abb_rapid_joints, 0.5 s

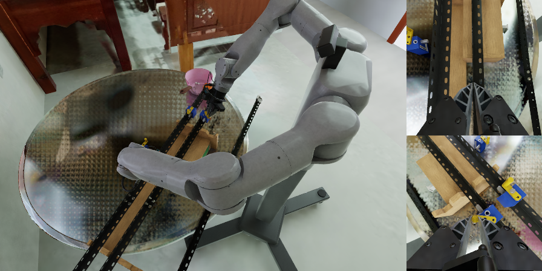R joints 12 -53 -40 -105 108 34 -14, 417 -59 143, 23 27 -93, 76 -65 0, 11. L joints 7 -38 21 -61 -29 -2 -64, 461 317 107, 0 -31 -95, -100 1 0, 2. Camera 120 640 940, 26 -56 -78, -91 -42 0
T_ROB_R: MoveAbsJ [12.0,-52.7,-39.7,-105.0,107.8,34.0,-13.9], vmax, fine, tool0;
T_ROB_R: g_MoveTo 10.9;
T_ROB_L: MoveAbsJ [7.3,-37.6,21.0,-60.9,-28.9,-2.1,-63.8], vmax, fine, tool0;
T_ROB_L: g_MoveTo 2.0;

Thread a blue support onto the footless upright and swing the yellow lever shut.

T_ROB_R: MoveAbsJ [10.9,-53.5,-38.2,-105.7,115.0,32.2,-21.8], vmax, fine, tool0;
T_ROB_R: g_MoveTo 0.0;
T_ROB_L: g_MoveTo 0.0;
